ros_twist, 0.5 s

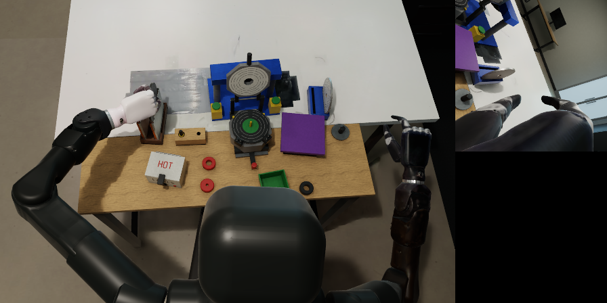R 494 -381 256, 85 46 -26, 42 -30 85, 24, tips -19 85 181, -20 128 190, -27 87 128, -44 92 126, -64 97 121. L 574 289 198, 88 1 -48, 2 -100 1, 5, tips -2 110 161, -3 144 167, 13 111 115, 30 104 112, 46 110 111. Camera -16 42 1180, 40 1 -92, 5 -100 1

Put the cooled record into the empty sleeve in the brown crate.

right_twist: {linear: {x: 0.000, y: 0.000, z: 0.000}, angular: {x: 0.00, y: 0.00, z: 0.00}}
right_gripper: {position: 0.030}
right_thumb: {thumb_x: 0.000, thumb_y: 0.000, thumb_z: 0.000}
right_index: {index_x: 0.000, index_y: 0.000, index_z: 0.000}
right_middle: {middle_x: 0.000, middle_y: 0.000, middle_z: 0.000}
right_ring: {ring_x: 0.000, ring_y: 0.000, ring_z: 0.000}
right_little: {little_x: 0.000, little_y: 0.000, little_z: 0.000}
left_twist: {linear: {x: 0.000, y: 0.000, z: -0.024}, angular: {x: 0.00, y: 0.00, z: 0.00}}
left_gripper: {position: 0.000}
left_thumb: {thumb_x: 0.000, thumb_y: 0.000, thumb_z: 0.000}
left_index: {index_x: 0.000, index_y: 0.000, index_z: 0.000}
left_middle: {middle_x: 0.000, middle_y: 0.000, middle_z: 0.000}
left_ring: {ring_x: 0.000, ring_y: 0.000, ring_z: 0.000}
left_little: {little_x: 0.000, little_y: 0.000, little_z: 0.000}
